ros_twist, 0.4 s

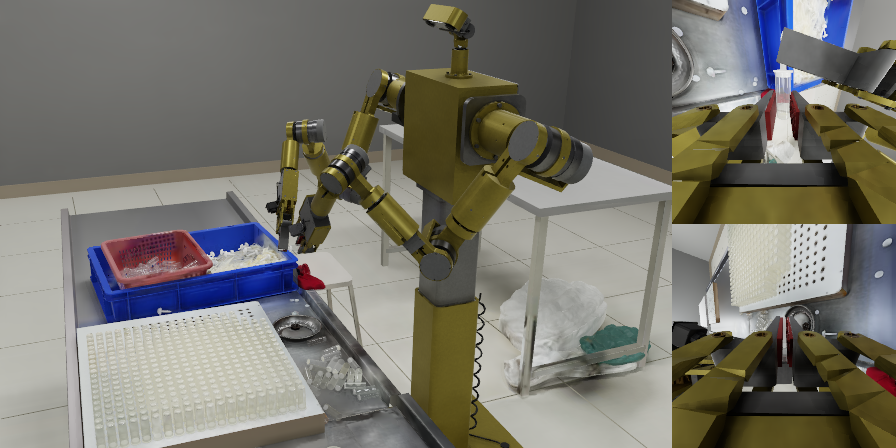R 472 -18 197, 28 68 -68, 1 -71 -71, 3. L 427 -5 193, 0 -71 -70, 1 -70 71, 14. Camera 941 1679 894, -32 -88 -34, -94 34 0

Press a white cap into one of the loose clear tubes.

right_twist: {linear: {x: -0.005, y: -0.002, z: 0.001}, angular: {x: 0.00, y: 0.00, z: 0.00}}
right_gripper: {position: 0.000}
left_twist: {linear: {x: 0.000, y: 0.000, z: 0.000}, angular: {x: 0.00, y: 0.00, z: 0.00}}
left_gripper: {position: 0.008}
